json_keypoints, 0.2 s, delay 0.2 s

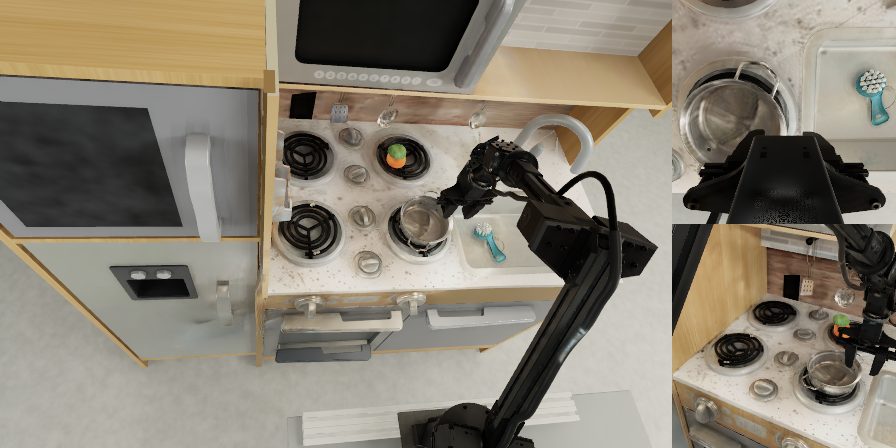R 370 -103 146, 1 0 -100, 0 -100 0, 33. Camera 3 250 767, 47 -18 -86, -9 -98 16
{"arm": {"points": [369.6, -102.7, 266.2, 370.4, -76.7, 146.1, 370.3, -129.4, 146.3]}}

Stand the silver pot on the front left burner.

{"arm": {"points": [368.9, -101.8, 256.7, 369.4, -75.5, 136.7, 369.5, -128.6, 136.8]}}
